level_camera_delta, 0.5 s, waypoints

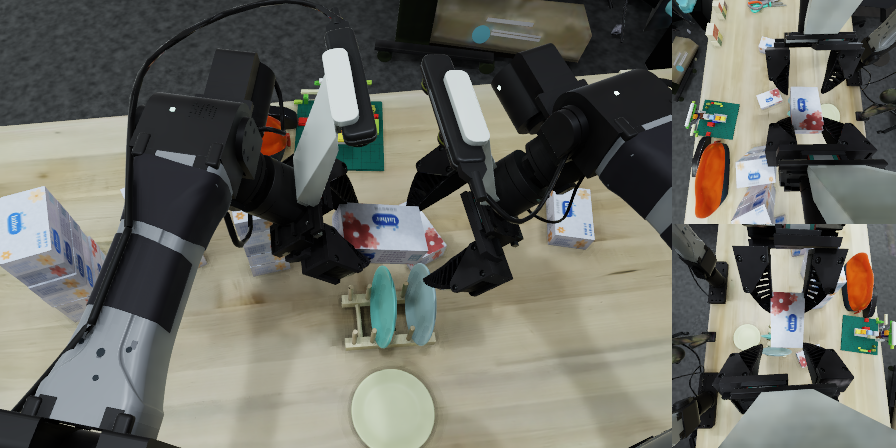R 99 553 287, -65 76 -11, -16 0 99, 85. L 27 529 288, 68 73 7, 12 -2 -99, 54. Camera 768, 0 87 49, 100 0 0

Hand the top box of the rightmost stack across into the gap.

R471492498499506499494 L500500500501500501488
